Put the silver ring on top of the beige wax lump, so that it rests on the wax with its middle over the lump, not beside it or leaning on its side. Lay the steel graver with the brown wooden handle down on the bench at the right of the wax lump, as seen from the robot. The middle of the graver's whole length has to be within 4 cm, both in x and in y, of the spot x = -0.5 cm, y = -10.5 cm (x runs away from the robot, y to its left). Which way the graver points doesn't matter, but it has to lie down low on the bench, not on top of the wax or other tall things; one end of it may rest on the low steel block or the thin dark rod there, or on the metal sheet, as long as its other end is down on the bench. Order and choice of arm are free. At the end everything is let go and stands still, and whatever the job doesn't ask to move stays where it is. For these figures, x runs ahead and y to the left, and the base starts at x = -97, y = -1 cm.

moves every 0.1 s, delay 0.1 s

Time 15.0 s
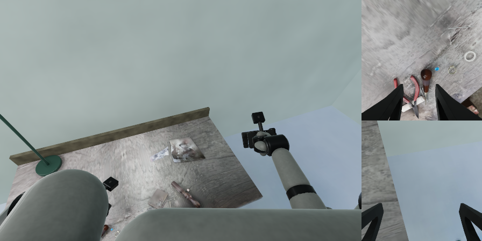C546 R586659384513569571598479502089e575602269 L424692307501600504587501451034e425589242

L495528481495501501500
L500516495
L502504504
L500499504
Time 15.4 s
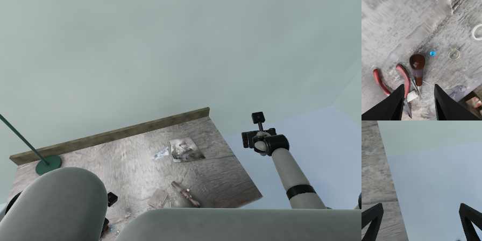C546 R586659384513569571598479502089e575602269 L423699301500600499587500450034e426590242

L500499503
hold
hold
L502504505501498500500
L504507509501495500500
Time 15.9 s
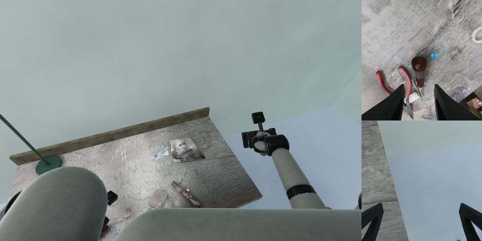C546 R586659384513569571598479502089e575602269 L423700302500600499587500450034e426590243

L504512508501496500500
L502515505
L501517500
L502517500
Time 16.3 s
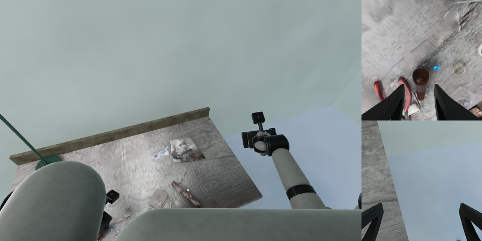C546 R586659384513569571598479502089e575602269 L423704304500600500588500453034e430593246

L501516502
L501515502
L502509502500499499494
L502503501500500499494
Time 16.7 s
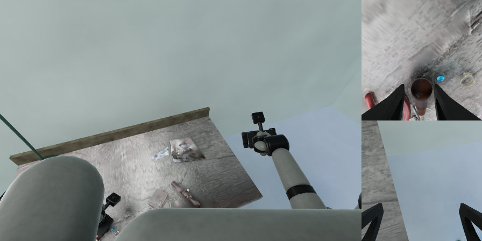C546 R586659384513569571598479502089e575602269 L423711303500600500589500454032e433596249

L501500501500500500488
L500500500500500500488
L500501500500500500488
L500500500499500500488
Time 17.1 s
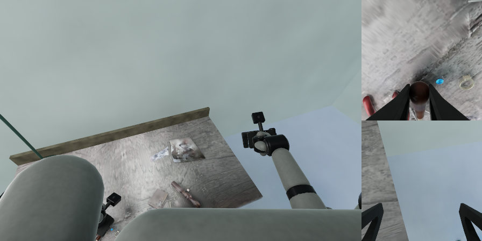C546 R586659384513569571598479502089e575602269 L424711304500600500589500454021e434596249

L500500500499500500494
L501500499500500500494
L500487498500500500494
L500473499500500500504
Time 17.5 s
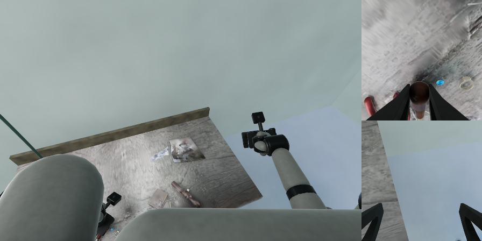C546 R586659384513569571598479502089e575602269 L425709304501600500589499454021e432595248

L511468504500505501500
L522471505500509502500
L536484507500511500500
L538496505500511500500
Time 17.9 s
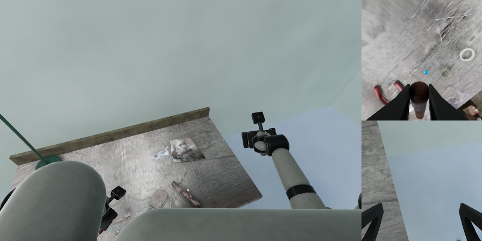C546 R586659384513569571598479502089e575602269 L434698307501600501583499445021e428592246

L532500506500511501500
L521498509501507500500
L522496515502506500500
L528498512501509501500
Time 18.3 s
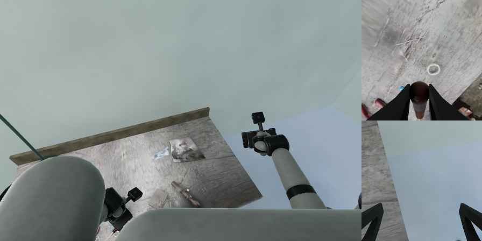C546 R586659384513569571598479502089e575602269 L444698308499600500576500435021e430593249

L539499510500511499500
L524499507500506499500
L519499509501506500500
L524499510500509501500
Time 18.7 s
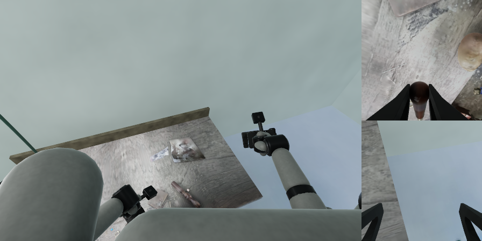C546 R586659384513569571598479502089e575602269 L456698311500600501567501426021e433594253

L537500509499511500500
L526498509501506499500
L522498511501506500500
L525499509500509501500
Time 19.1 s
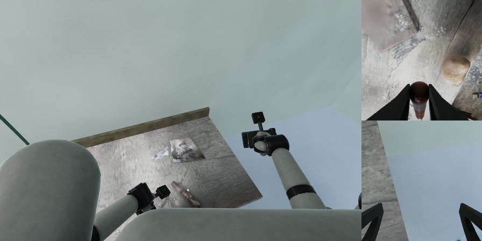C546 R586659384513569571598479502089e575602269 L467698313499600500558500418021e437595259

L538499511500511499500
L527498510501506499500
L522499510501506500500
L525502508500509501500
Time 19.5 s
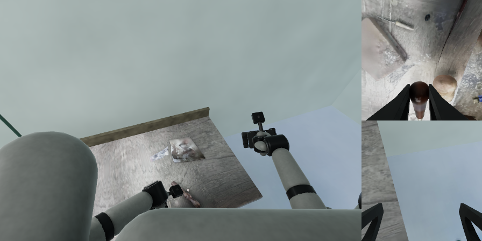C546 R586659384513569571598479502089e575602269 L478698316500600500548500412021e442596264

L534502508500510500500
L527499509501506499500
L513507508501503499500
L504516504
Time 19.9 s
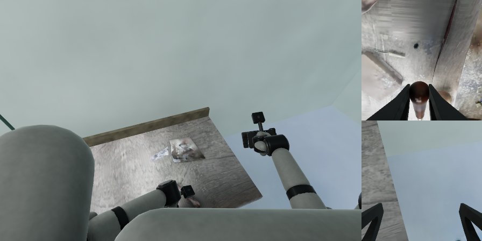C546 R586659384513569571598479502089e575602269 L489700319500600501539500408021e448597268

L503518501500501500500
L508513501
L509509502500501499500
L503508502
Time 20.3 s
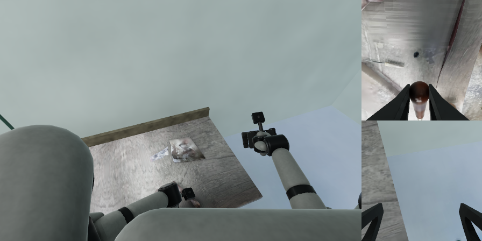C546 R586659384513569571598479502089e575602269 L489706318500600500537500407021e452599270

L501507502
L500507502
L501507502
L501508501
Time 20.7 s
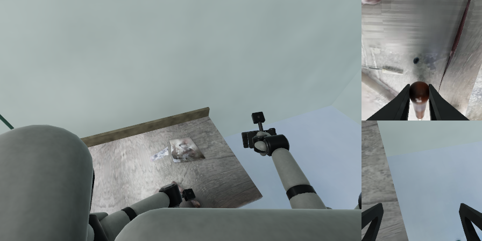C546 R586659384513569571598479502089e575602269 L489709318500600499537499407021e454600270

L502506501
L502503501
L501501501
hold
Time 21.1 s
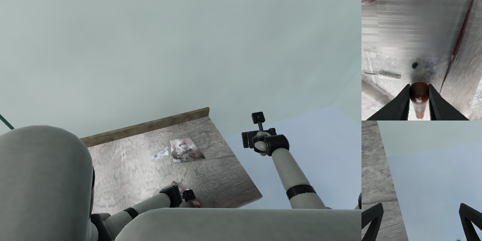C546 R586659384513569571598479502089e575602269 L490710318500600499537499407021e455600271

hold
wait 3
L500500500500500500516
L500500500500500500516
L500500500500500500511
